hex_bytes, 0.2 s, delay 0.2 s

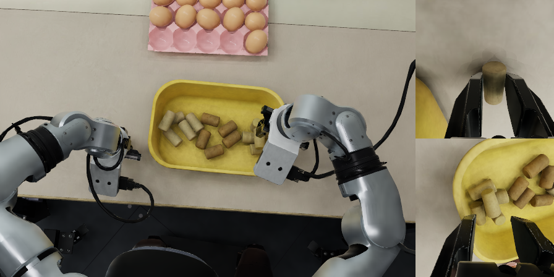R 108 809 211, -20 98 6, -91 -21 35, 33. L -163 887 207, 1 99 12, -98 -1 18, 18. Camera 904, 0 97 25, 100 0 0

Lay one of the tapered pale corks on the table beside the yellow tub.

7F68248268CD7BB6A09D47F58057DC7FF7EA7FD973
